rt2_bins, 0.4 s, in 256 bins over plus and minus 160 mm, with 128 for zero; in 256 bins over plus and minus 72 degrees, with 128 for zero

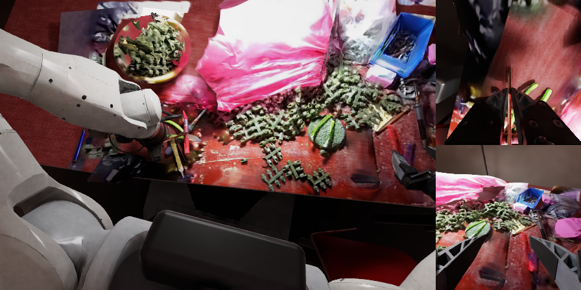R 352 -409 159, 76 29 -58, 38 -93 2, 80. L 251 228 34, 0 1 -100, 87 49 0, 5. Camera 95 13 810, 24 6 -97, 25 -97 0

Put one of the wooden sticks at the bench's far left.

0 128 128 128 128 128 128 2 128 128 160 128 128 128 255
